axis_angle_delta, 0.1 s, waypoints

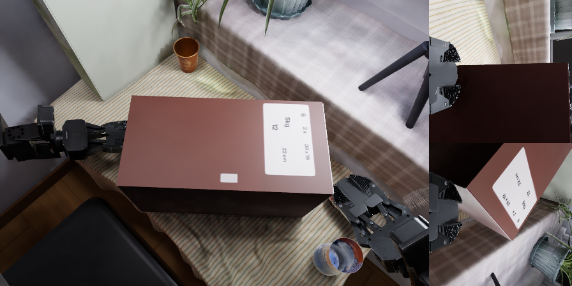R 485 -248 194, 40 78 -47, 90 -27 33, 0. L 303 189 68, 80 -54 -26, -56 -83 -1, 0. Camera 189 -185 768, 30 28 -91, 68 -73 0

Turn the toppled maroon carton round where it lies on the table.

right position: -1.0 -1.0 0.1; rotation: 0.42 0.22 -0.88 2.3
left position: 1.1 1.0 -0.2; rotation: -0.17 -0.23 -0.96 0.8
